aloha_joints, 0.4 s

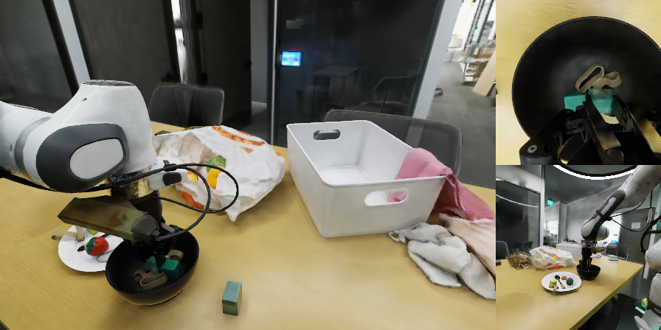R joints -29 -15 30 -153 10 140 -10, 405 -2 43, -1 0 -100, -3 100 0, 33. Camera 114 -328 457, 82 33 -47, 36 -93 -2
[-0.507, -0.264, 0.523, -2.667, 0.172, 2.439, -0.170, 0.38]

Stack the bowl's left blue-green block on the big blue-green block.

[-0.473, -0.480, 0.395, -2.655, 0.216, 2.287, -0.310, 0.00]
